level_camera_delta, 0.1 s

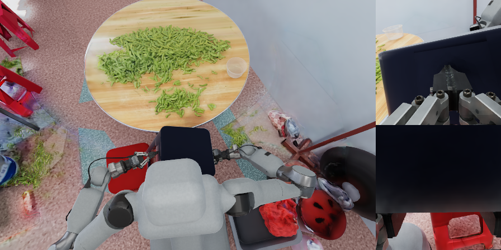R 46 1236 251, -98 19 -10, -8 15 99, 71. L -172 1050 249, 88 19 44, 42 12 -90, 0. Camera 1935, -1 93 36, 100 1 0

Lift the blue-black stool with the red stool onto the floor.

R524507498501499503499 L546508492499512502500
